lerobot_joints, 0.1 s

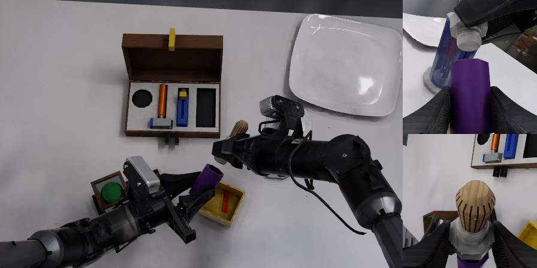R joints 16 89 -55 64 47 -29, 310 -56 198, 26 74 -62, 17 -67 -73, 36. L joints -45 97 -26 13 -53 -29, 256 -16 157, 55 -81 -22, -72 -59 37, 34. Camera 8 -37 985, 38 3 -92, 8 -100 0
{"right_j1.pos": 16.3, "right_j2.pos": 89.2, "right_j3.pos": -55.4, "right_j4.pos": 64.3, "right_j5.pos": 46.5, "right_j6.pos": -28.7, "right_grip.pos": 36, "left_j1.pos": -45.3, "left_j2.pos": 96.6, "left_j3.pos": -26.1, "left_j4.pos": 12.9, "left_j5.pos": -52.6, "left_j6.pos": -28.8, "left_grip.pos": 34}

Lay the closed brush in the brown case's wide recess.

{"right_j1.pos": 16.3, "right_j2.pos": 89.2, "right_j3.pos": -55.4, "right_j4.pos": 64.3, "right_j5.pos": 46.5, "right_j6.pos": -28.8, "right_grip.pos": 0, "left_j1.pos": -45.3, "left_j2.pos": 96.3, "left_j3.pos": -25.5, "left_j4.pos": 12.5, "left_j5.pos": -53.2, "left_j6.pos": -28.7, "left_grip.pos": 0}
